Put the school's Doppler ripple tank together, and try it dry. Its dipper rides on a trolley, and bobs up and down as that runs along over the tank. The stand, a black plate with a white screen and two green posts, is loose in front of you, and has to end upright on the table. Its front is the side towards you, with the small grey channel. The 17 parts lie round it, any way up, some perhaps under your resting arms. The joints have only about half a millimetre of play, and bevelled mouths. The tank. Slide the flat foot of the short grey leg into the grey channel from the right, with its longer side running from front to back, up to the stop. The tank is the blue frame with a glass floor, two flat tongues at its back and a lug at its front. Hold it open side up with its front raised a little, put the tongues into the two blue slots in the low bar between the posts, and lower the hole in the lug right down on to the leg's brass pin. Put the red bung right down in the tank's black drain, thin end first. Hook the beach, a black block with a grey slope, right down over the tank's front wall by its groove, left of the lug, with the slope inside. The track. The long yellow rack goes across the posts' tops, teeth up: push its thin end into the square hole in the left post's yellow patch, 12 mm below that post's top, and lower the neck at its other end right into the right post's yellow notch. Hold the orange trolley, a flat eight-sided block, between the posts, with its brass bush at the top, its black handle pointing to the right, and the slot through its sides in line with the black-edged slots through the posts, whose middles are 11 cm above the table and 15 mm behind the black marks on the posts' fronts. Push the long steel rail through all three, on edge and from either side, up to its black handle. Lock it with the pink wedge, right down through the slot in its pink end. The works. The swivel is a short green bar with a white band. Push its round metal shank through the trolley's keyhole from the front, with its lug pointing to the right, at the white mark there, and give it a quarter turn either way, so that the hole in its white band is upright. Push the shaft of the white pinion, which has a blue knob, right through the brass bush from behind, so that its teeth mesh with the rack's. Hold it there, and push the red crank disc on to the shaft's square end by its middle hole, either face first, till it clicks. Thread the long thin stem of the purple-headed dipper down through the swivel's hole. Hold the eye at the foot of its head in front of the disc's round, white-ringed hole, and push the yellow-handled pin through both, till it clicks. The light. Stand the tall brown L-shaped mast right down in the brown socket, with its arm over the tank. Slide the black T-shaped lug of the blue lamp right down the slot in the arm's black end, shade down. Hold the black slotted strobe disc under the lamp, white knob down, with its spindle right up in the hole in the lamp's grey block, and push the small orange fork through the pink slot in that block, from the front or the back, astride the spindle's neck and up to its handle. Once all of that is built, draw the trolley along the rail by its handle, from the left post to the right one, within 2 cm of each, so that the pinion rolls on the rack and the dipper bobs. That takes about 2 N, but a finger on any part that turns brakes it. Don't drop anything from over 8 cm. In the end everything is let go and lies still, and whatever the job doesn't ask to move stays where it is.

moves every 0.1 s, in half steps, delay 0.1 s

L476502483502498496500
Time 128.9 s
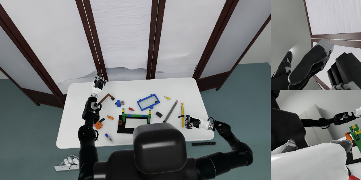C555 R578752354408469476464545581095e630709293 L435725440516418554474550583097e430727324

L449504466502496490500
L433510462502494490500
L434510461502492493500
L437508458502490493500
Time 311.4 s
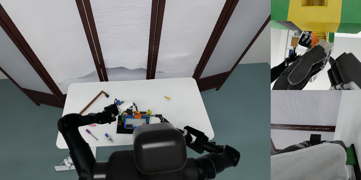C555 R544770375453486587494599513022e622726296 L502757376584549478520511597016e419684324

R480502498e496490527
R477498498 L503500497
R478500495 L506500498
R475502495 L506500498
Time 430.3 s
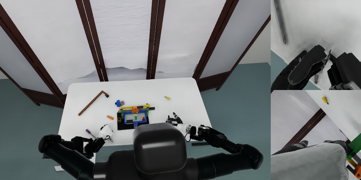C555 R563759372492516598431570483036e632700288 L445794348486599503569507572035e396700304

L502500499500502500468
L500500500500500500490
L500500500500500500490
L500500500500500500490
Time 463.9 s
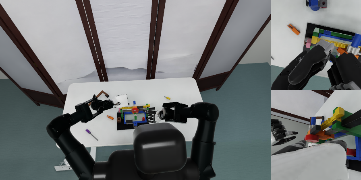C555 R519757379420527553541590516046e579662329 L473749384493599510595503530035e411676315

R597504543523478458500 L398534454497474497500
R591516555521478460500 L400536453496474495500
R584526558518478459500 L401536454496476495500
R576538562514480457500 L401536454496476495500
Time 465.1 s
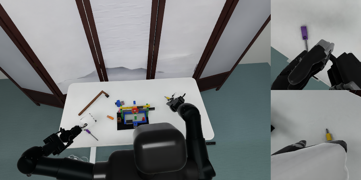C555 R571776419453579540570506571046e567683338 L417776358498600503568499573035e390684283

R509544524508490481500 L472550482496492498500
R500536513502494490500 L492538491
R495530507 L496536493
R495522504e514524501 L499522496
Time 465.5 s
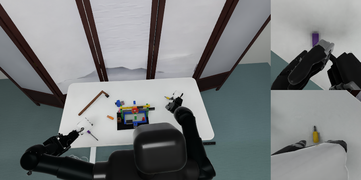C555 R574783425461582542565492575046e565695339 L411785355499600501563499577035e390686286

R497516503e516518500 L499510496
R511508501
R506504501
hold
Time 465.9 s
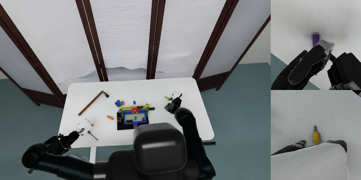C555 R573786425461582541565492576046e566698339 L411787355499600501564500577035e390687287

hold
hold
hold
R497514503500500500483
R495524507502500499483
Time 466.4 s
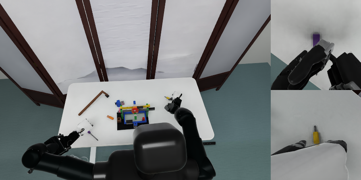C555 R573786426461582542565492575045e566699339 L411787355499600501564500577035e390687287

R491532505499500498492
R493522501
R493516501
R494514502
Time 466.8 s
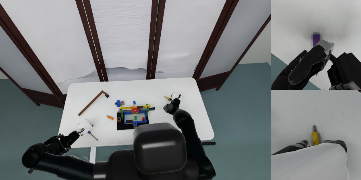C555 R572790427462582542566492575034e566705338 L411787355499600501564500577035e390687287

R494516502e510522497
R494516502e513522497
R507512502
R503512500
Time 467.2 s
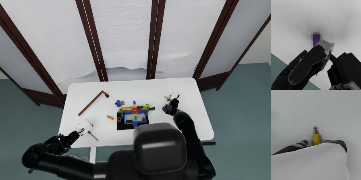C555 R571793428462583542565492576034e567709338 L411787355499600501564500577035e390687287

R497512503
R496510501
R496506498
hold
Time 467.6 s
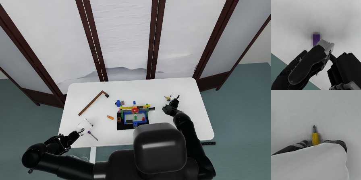C555 R571794428462582542566492575034e567711337 L411787355499600501564500577035e390687287

hold
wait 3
R500500500500500500468
R500500500500500500468
R500500500500500500491
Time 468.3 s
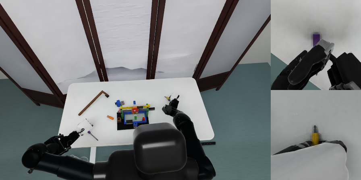C555 R571794428462583542565492575013e567711337 L411787355499600501564500577035e390687287

R500500500500500500491
R500500500500500500491
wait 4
L500514500500500500491
L500528500500500500490
L503532497
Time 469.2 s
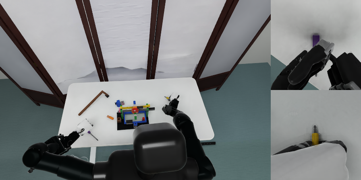C555 R571794428462583542565492575013e567711337 L411788355499600501563499577033e390688289

L503520497
L502514499
L500514500
L502516499
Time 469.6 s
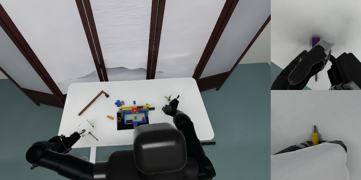C555 R571794428462583542565492575013e567711337 L411792355499600501564500577031e391690292

L500516497
L500512497
L502512499
L500512500e497514497
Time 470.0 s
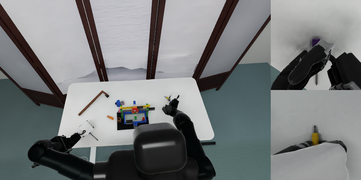C555 R571794428462583542565492575013e567711337 L411795355499600501564500577031e391692293

L500508500e498510494
L496506493
L497502497
hold
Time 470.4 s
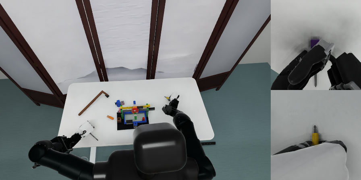C555 R571794428462583542565492575013e567711337 L411796355499600501564500577031e391693293

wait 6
L499500498498500501473
L499500498500500500473
L503498503502500499491
L501498502500500500491
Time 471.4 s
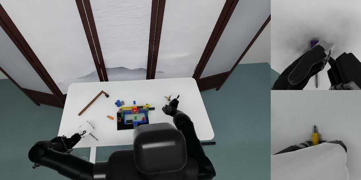C555 R571794428462583542565492575013e567711337 L411797355499600500564500577014e391693293

L501498502500500500491
hold
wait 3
L500500500500500500514
L499500498500500500511
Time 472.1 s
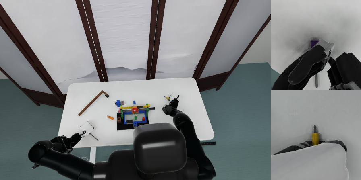C555 R571794428462583542565492575013e567711337 L411797355499600500564500577014e391693293

L499504498500500500506
L499506498
L499506498
hold
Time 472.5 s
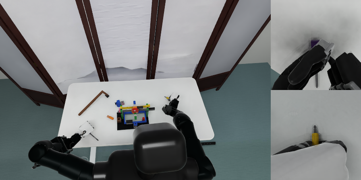C555 R571794428462583542565492575013e567711337 L411797355499600501563500577016e391693293

hold
hold
L500502500498500501483
L500502500500500503483
L499502498500500503490
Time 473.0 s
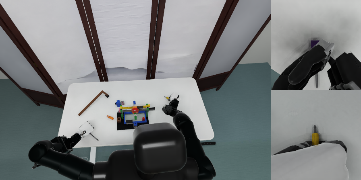C555 R571794428462583542565492575013e567711337 L411797355499600501563500577015e391694293

L500502497500500500490
L500502497499500498490
hold
hold
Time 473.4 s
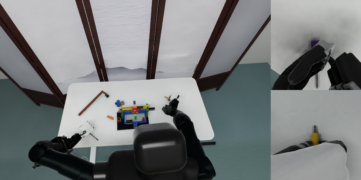C555 R571794428462583542565492575013e567711337 L411797355499600501563500578015e391693293

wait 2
R503474495 L500476497
R506450492 L500452497
R503434497502490499491 L508440506502496496490
R493436498502480499491 L518442509501494489490
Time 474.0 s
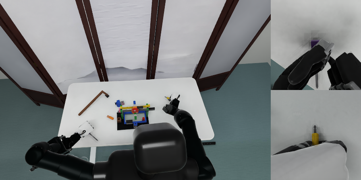C555 R571790426462583540564493577013e567704339 L411792353499600498563502577015e390690290

R482462484499464496491 L541454506498490478490
R473484476496450495491 L555466504494486471490
R472506450489448499491e549470496 L561476502492486468490
R477510436487448503491e556476496 L558480502492486468490
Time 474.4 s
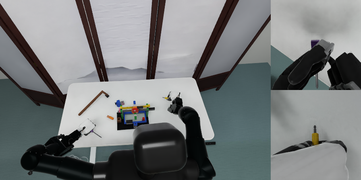C555 R564785421454585524536494593013e572693339 L420784353516599495557495582015e390687286

R490514418485450507491 L557480500491486466490
R491516407485450510491 L556480499491488466490
R483514397486450509491 L548480499490486469490
R481510394492448506491 L547480500489486468490
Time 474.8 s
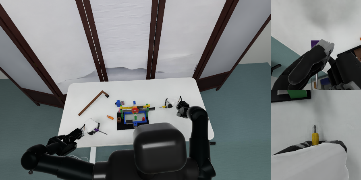C555 R559788402446584494496505600013e581689338 L431781353540591490545489589015e390688286

R459502399498446504491 L543480499488486469490
R447498406504446502491e523490494 L538482500489484470490
R427492410508446504491e521492494 L536482499487484472490
R429488419509452505491 L533482499486484470490
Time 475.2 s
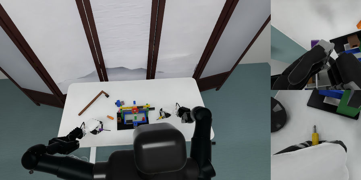C555 R548789380452583472455505589013e584687337 L440777352561578488532489594015e390688286

R419484419509452508491 L528482500486484470490
R410482416510452510491 L524484501484484471490
R416486413509454511491e496500501 L521486501484482471490
R419486414506456511491e503504500 L517488502486482473490
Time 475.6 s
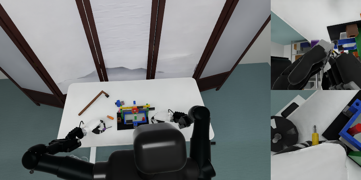C555 R531786362459583462426495567013e581686337 L445773352578561489517495598015e390689287

R454502447504476507491 L516490500484484474490
R471518464504484505491 L516490500483484473490
R484526480501492502491 L513492503483482473490
R496526495 L510494502481482474490
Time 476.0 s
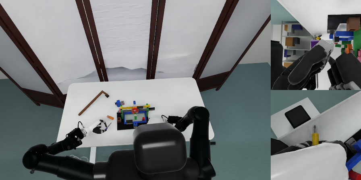C555 R522787351463583458415489552013e582689338 L449771352590542494504505600015e390690287

R500520500e526528497 L511494501481484474490
R499514498e533524493 L510494502481484474490
R509510505 L508498501481484474490
R505502503 L508498501481484474490
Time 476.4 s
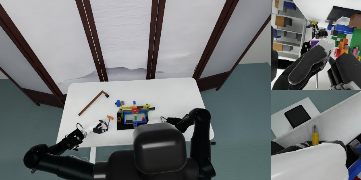C555 R521791351464583457415489551013e585693337 L451769352597523501494520598015e390692288

L510500500481484474490
Re532512492 L510500500481484474490
Re538514490 L510500500480486472490
R512504506 L511500501480486472490e499522498
